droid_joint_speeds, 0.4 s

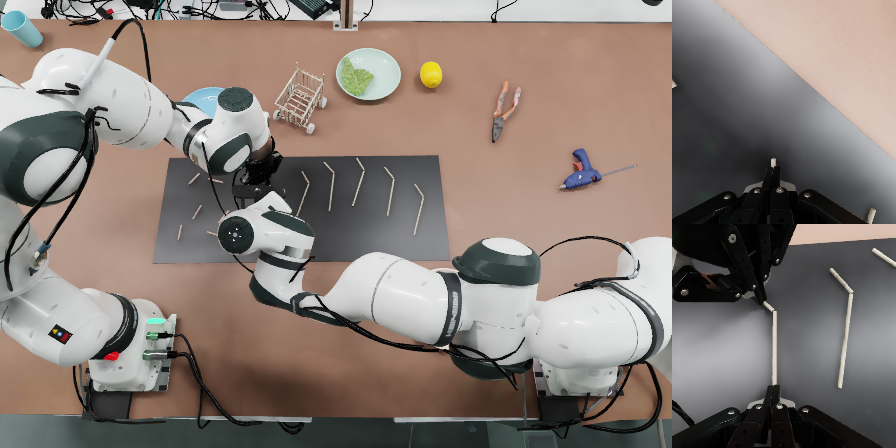R joints -80 -69 140 -65 16 131 75, 284 215 17, 43 -1 -90, -3 -100 0, 3. L joints -31 21 -5 -137 3 158 -83, 402 232 17, 0 0 -100, 69 -73 0, 3. Camera -105 33 1017, 36 0 -93, 1 -100 0

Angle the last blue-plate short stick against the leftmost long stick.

[0.00, -0.01, 0.00, 0.01, 0.00, 0.00, 0.00, 1.00, 0.01, -0.04, -0.01, 0.00, -0.01, -0.03, 0.01, 1.00]
